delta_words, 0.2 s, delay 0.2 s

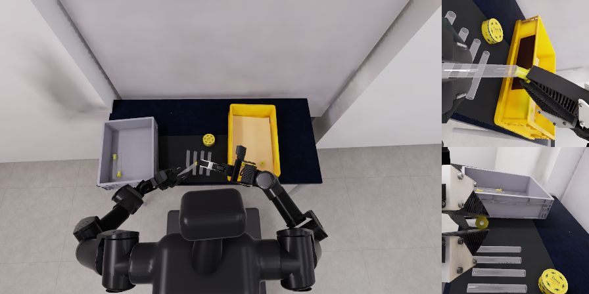R -93 1205 426, -74 55 39, 62 78 8, 23. L -176 1265 402, 76 38 52, 50 15 -85, 19. Camera 1385, 1 92 39, 100 -1 0

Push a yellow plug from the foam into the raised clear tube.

R left 3 down 3 near 2 tipnear 4 ccw 5 tipright 1 close 15 L up 1 tipaway 0 close 12
